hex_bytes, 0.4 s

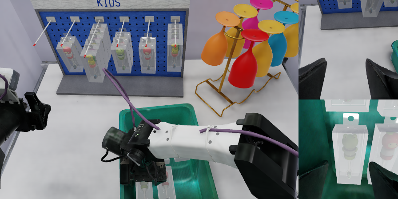R -48 696 277, -6 97 22, 100 5 7, 66. L -322 476 396, 13 25 96, 99 -1 -13, 66. Camera 751, -3 76 65, 100 4 0

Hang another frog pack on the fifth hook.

7DE8108A780080080045480080080080080080044D
